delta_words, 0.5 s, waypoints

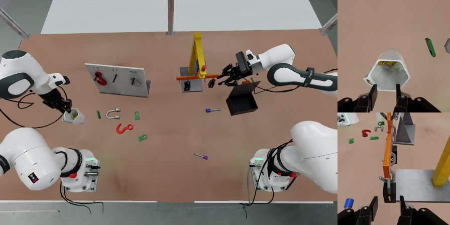R 293 793 503, -79 61 -7, -8 1 100, 41. L -573 783 309, -2 97 -24, 100 0 -6, 35. Camera 935, -1 93 36, 100 1 0

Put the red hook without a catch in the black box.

R right 0 tipaway 0 open 1 L right 1 up 1 near 3 tipaway 1 open 1
